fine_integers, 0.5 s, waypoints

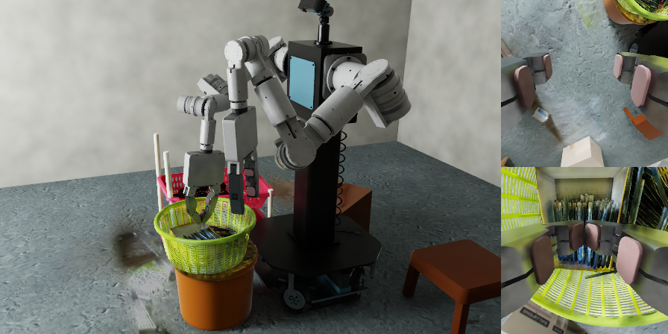R 511 25 431, 13 3 -99, -97 -20 -13, 16. L 459 415 673, -5 1 -100, -69 -73 3, 102. Camera 901 1675 1273, -32 -88 -34, -94 34 0
51144,2488,43132,-23508,19231,-1248,1583,45866,41532,67267,29072,-11578,-850,10200

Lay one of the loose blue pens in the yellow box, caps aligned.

43045,-1584,48928,-24346,19841,-66,1561,45899,41338,67363,29064,-11586,-864,10200
